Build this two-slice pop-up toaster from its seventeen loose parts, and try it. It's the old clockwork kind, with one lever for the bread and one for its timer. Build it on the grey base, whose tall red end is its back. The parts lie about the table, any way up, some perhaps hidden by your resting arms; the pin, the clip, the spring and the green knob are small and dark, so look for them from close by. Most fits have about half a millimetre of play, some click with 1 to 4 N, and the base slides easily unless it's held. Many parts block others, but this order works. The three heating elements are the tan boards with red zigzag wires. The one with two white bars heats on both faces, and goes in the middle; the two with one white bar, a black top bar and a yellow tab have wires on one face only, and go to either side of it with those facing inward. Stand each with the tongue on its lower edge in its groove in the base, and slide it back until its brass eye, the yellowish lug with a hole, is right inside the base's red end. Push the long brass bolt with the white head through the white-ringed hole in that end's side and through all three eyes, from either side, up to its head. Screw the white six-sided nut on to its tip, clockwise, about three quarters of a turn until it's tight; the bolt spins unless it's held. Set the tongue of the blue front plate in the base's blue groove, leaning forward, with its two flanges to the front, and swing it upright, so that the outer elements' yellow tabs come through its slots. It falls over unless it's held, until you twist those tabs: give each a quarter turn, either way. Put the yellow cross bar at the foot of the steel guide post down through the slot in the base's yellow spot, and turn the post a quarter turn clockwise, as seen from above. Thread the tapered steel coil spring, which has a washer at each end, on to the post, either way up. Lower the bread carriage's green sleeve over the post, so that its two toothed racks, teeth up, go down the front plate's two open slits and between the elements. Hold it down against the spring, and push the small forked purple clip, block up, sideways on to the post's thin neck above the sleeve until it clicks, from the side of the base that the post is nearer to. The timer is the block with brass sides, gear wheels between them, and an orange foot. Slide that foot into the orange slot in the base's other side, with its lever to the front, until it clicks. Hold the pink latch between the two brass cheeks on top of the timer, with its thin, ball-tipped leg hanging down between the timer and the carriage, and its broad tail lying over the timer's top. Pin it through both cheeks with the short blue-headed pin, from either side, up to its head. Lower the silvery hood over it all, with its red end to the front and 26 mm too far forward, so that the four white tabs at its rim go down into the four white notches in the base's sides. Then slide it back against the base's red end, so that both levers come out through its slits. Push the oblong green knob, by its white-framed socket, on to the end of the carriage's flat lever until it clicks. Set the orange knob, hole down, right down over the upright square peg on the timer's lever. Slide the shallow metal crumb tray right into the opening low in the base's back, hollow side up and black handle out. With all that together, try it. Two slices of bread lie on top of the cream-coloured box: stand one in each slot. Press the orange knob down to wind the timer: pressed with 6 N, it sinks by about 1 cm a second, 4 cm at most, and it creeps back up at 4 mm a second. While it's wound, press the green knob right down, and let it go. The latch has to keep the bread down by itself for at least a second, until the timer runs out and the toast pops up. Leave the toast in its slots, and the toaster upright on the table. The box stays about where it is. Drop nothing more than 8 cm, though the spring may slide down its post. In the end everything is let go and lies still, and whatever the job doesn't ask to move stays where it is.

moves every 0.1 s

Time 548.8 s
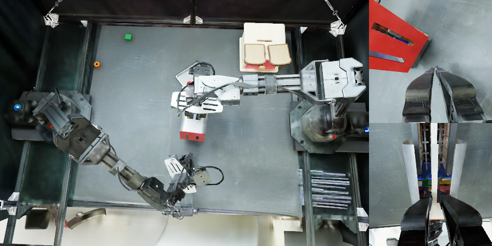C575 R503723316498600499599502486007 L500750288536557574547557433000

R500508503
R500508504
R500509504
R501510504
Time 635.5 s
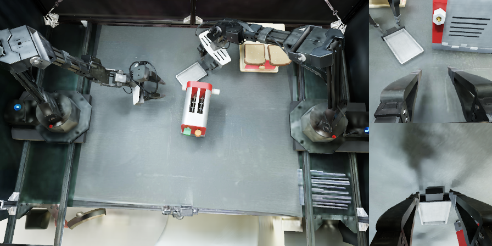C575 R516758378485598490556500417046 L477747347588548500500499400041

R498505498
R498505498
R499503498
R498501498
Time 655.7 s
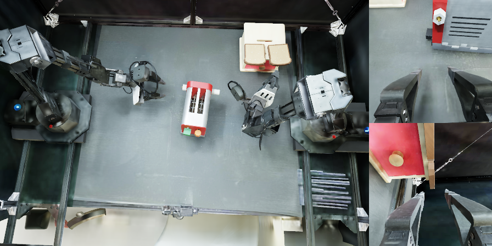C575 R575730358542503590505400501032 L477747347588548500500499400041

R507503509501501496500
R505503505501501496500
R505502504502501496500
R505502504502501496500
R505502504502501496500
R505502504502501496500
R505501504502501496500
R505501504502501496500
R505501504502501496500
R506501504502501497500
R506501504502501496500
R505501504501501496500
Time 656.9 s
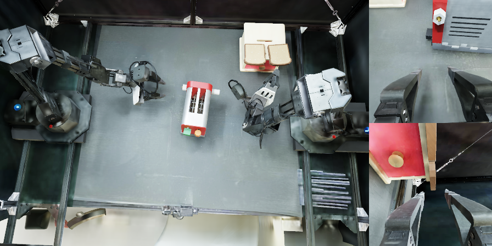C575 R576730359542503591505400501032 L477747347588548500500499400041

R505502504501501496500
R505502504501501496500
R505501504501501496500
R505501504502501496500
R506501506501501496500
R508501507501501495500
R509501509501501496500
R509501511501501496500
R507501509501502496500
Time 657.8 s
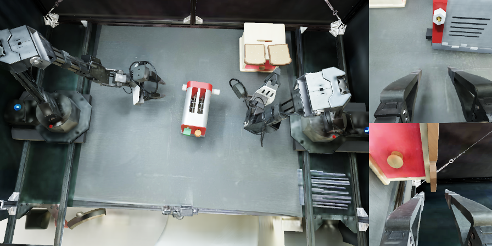C575 R577730361542503591504400501032 L477747347588548500500499400041

R507501509501502497500
R508501510501501497500
R508500509501501497500
R507500507502501497500
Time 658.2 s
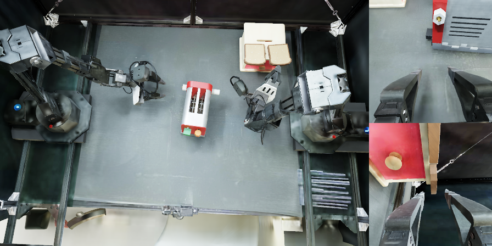C575 R577730362543503590503400502032 L477747347588548500500499400041

R505500505502501497500
R505501504501501497500
R505501504501501497500
R505501503501501497500
R505501503501501497500
R506500503501501497500
R505501503501501497500
R505501503501501497500
R505501503501501497500
R505501504501501497500
R505501503501501497500
R505501503501501497500
R506501504501501497500
R507501505501501497500
R508501506502501497500
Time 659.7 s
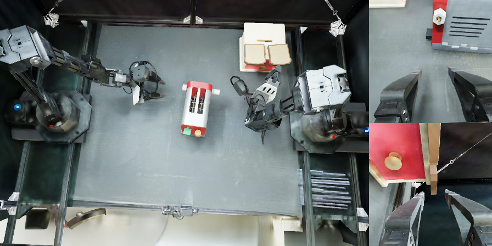C575 R578730363542503591503400501032 L477747347588548500500499400041

R509501507502501497500
R508501506501501497500
R507501505501501497500
R505501504501501497500
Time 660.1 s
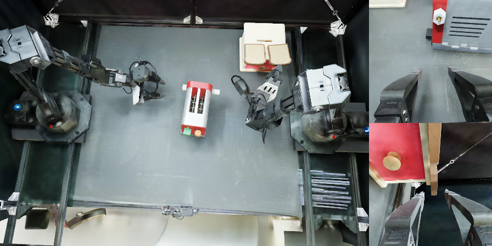C575 R579731363542503591503400501032 L477747347588548500500499400041

R506501504501501497500
R506500504501502497500
R505501504501502497500
R506501503501501497500
R506500503501501497500
R505500503501501497500
R505501503501501497500
R505501503501501497500
R505501503501501497500
R505501503501501497500
R506501505501501497500
R507501507501501496500
R508500509501501496500
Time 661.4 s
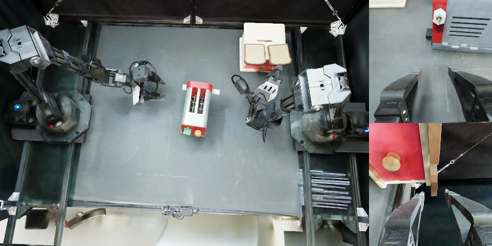C575 R579730364542503591503400501032 L477747347588548500500499400041

R509500511501502497500
R508501509501502497500
R508501509501501497500
R509501510501501497500
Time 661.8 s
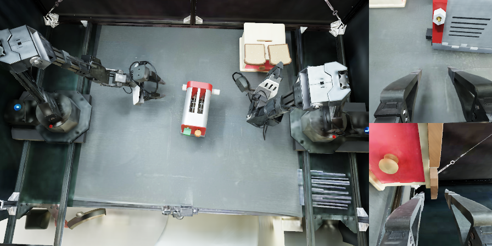C575 R580730366543503590503400501032 L477747347588548500500499400041

R509501509501501497500
R508501508501501497500
R507501507501501497500
R507500506501501497500
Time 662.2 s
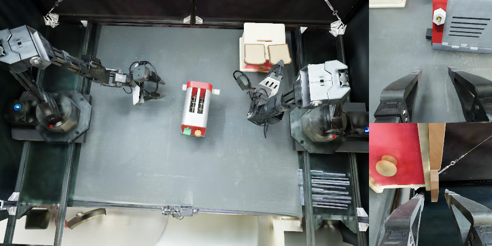C575 R581730368543502590503400501032 L477747347588548500500499400041

R507500505501501497500
R506501504501501497500
R506501503501501497500
R506501503501501497500
R506501503501501497500
R506501503501501497500
R506501503501501497500
R506501503501501497500
R506501503501501497500
R506501503501501497500
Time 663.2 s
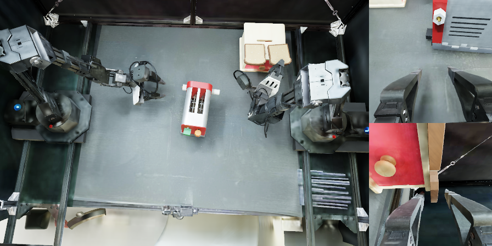C575 R581730368542502591503400501032 L477747347588548500500499400041

R506501503501501497500
R505501502
R503501501
hold
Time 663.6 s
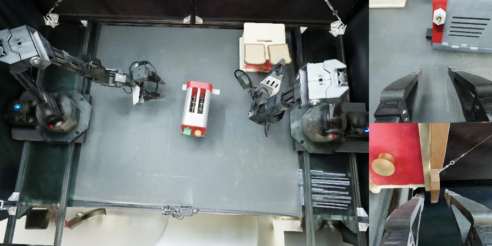C575 R582730369543501590501400501032 L477747347588548500500499400041

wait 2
R500501500
R498500499
R497499498
R497500497
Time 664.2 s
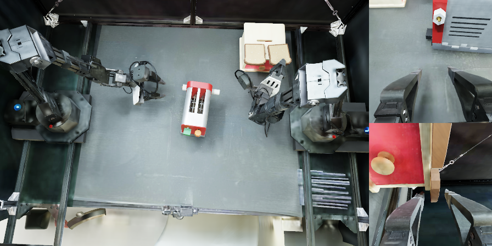C575 R582730369544500590500400500032 L477747347588548500500499400041

R496500497
R495500498
R495500498
R495501498
R495501498
R496501498
R495500498
R495500498
R495500498
R495500498
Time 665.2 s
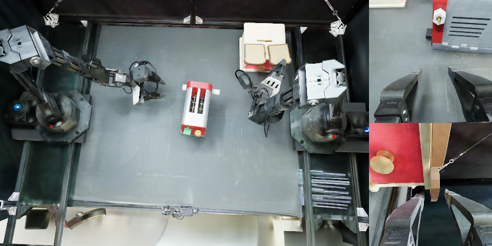C575 R582730368544500590500400500032 L477747347588548500500499400041

R495500498
R497500499
R498500499
hold
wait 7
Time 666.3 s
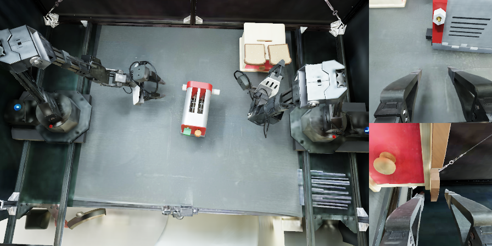C575 R581730368543500590500400500032 L477747347588548500500499400041

R499500500500500501469
R500500500500500501469
R500500500500500501482
R500500500500500500491
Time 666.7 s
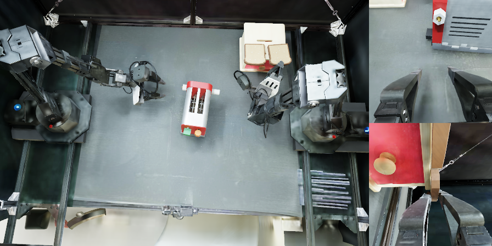C575 R581730368544500590500400500010 L477747347588548500500499400041

R500500500500500500491
R500500500500500501491
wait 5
R498486500500500500491
R496472499499501499491
R490456494494502495491
R485448489490503492491
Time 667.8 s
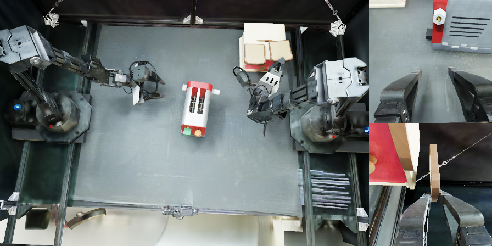C575 R579720367545503589495400506010 L477747347588548500500499400041

R480452481483503489491
R478459477478503487491
R473466472472499485491
R469471469468497484491
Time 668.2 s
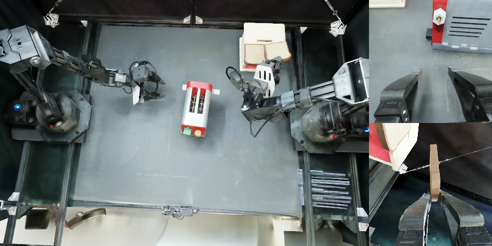C575 R571707359549521585476410536010 L477747347588548500500499400041

R464475468465492484491
R460477468463488484491
R453478468462482485491
R448478469463478486491
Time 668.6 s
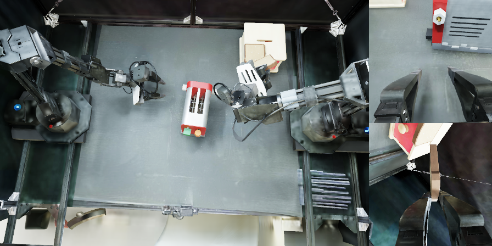C575 R558700349545545577454438564010 L477747347588548500500499400041

R440480470464473487491
R435482472466469488491
R430486474469466490491
R428489476472464492491
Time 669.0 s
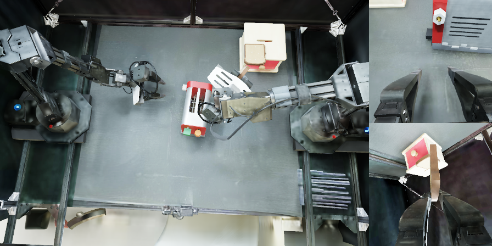C575 R534694338527573563420481557010 L477747347588548500500499400041

R433495480478465494491
R439500483482467495491
R451509487487473497491
R460515490490479498491
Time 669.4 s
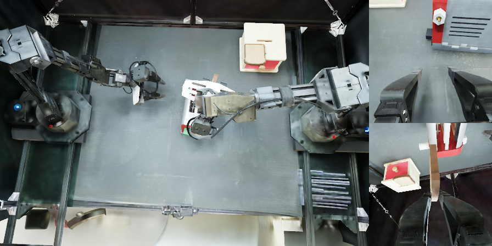C575 R514696331511584552403497525010 L477747347588548500500499400041

R474518495494487499491
R484520499496493499491
R492512502498497500491
R497507504
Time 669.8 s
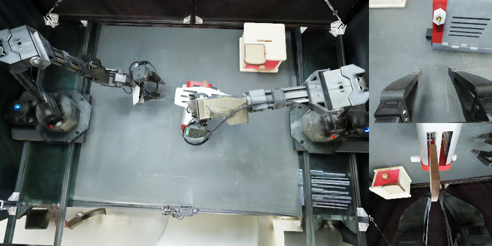C575 R509701329507587549401498516010 L477747347588548500500499400041

R498503506
R499502506
R499502506
R499501505
R499501505
R499501505
R499501505
R499501505
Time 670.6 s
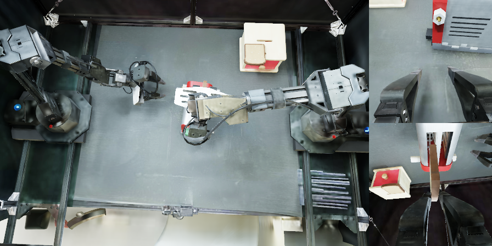C575 R509702329507587549401499516010 L477747347588548500500499400041

R499501505
R500501503
R500500501
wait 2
R500507500500499498491
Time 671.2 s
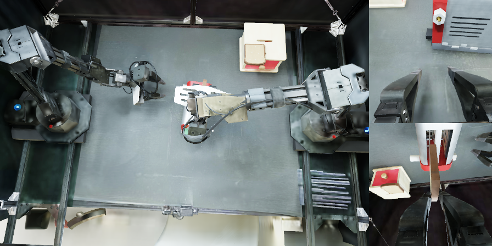C575 R509702330507587549401499516010 L477747347588548500500499400041

R501515500500499496491
R501516500500499497491
R500513500
R500510500
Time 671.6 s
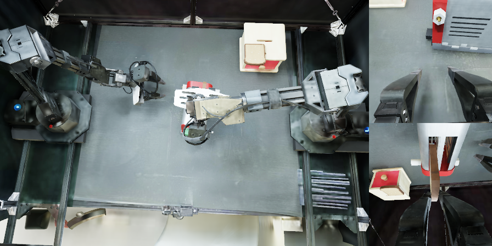C575 R509707330509587549401502515010 L477747347588548500500499400041

R500510500
R500509500
R500509500
R501508500
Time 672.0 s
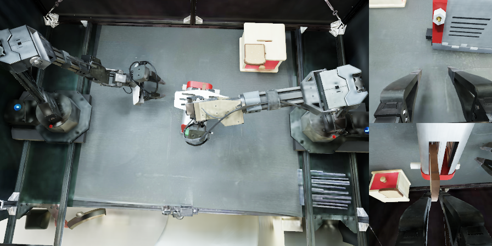C575 R509710330509587549401502514010 L477747347588548500500499400041

R501508500
R500509500
R500509500
R500506500
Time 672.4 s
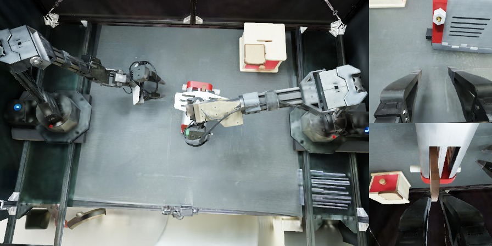C575 R509712330509587549401502514010 L477747347588548500500499400041

R500503500
R500496500
R499492500500501502491
R499492500
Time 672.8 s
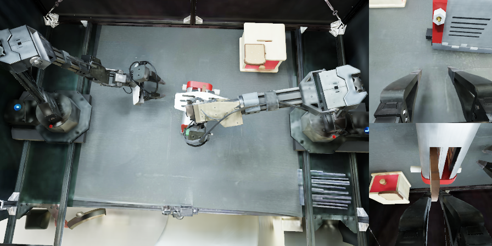C575 R509713330509587549401503514010 L477747347588548500500499400041

R498493500
R498493500
R498493500
R498493500
R498493500
R498494500
R499494500
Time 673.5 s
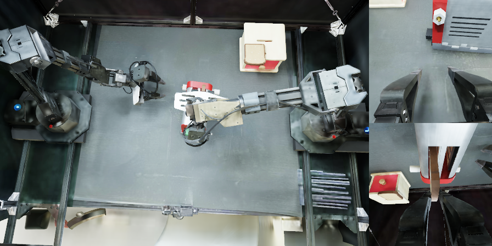C575 R509712330509587549401502514010 L477747347588548500500499400041

R500495500
R500496500
R500496500
R500496500
R500496500
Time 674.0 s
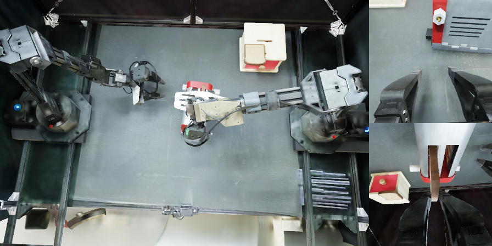C575 R509711330508587549401501515010 L477747347588548500500499400041

R500498499
hold
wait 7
R499506499
R500513500
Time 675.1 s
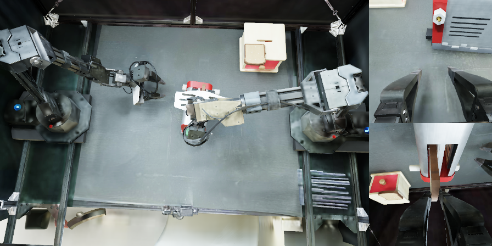C575 R509711330508587549401500515010 L477747347588548500500499400041

R501518501
R502520501
R502515500
R502514501
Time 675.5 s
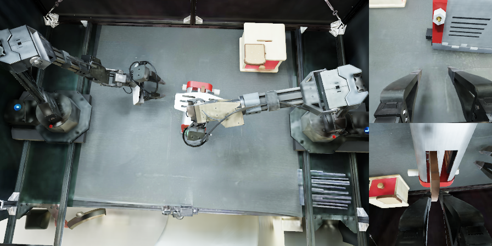C575 R508715330506587549401499515010 L477747347588548500500499400041

R502515501
R502515500
R502516500
R503518501
